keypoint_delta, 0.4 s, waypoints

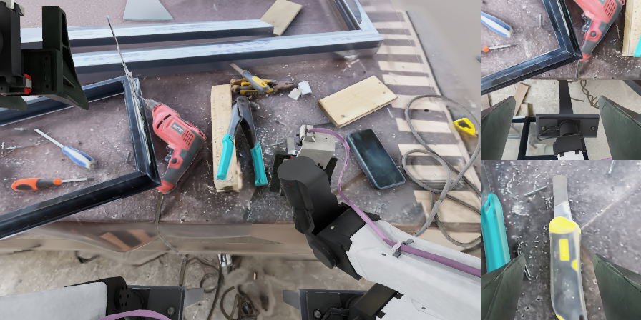R 121 514 234, 6 49 87, 100 3 -9, 70. L -270 254 228, 2 89 46, 100 -2 0, 87. Camera 570, -1 89 46, 100 1 0

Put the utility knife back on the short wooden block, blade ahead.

R506525503494525486504516489 L500500500
